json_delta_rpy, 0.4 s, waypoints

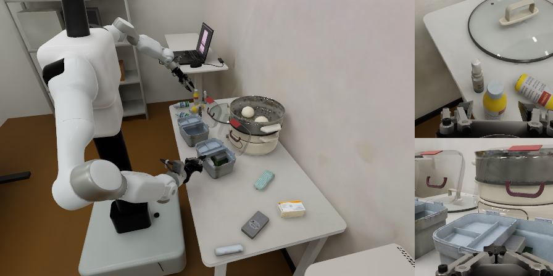R 424 -119 101, 66 72 -21, 74 -68 0, 0. L 470 615 121, 57 -30 -76, -47 -88 -1, 65. Camera 268 -931 822, 16 79 -59, 98 -20 0

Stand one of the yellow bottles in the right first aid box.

{"right": {"position": {"x": 0.5, "y": 1.0, "z": -5.0}, "rotation": {"roll": 0.1, "pitch": 0.0, "yaw": 0.1}}, "left": {"position": {"x": 21.5, "y": -11.3, "z": -38.9}, "rotation": {"roll": 0.1, "pitch": 0.2, "yaw": 0.0}}}
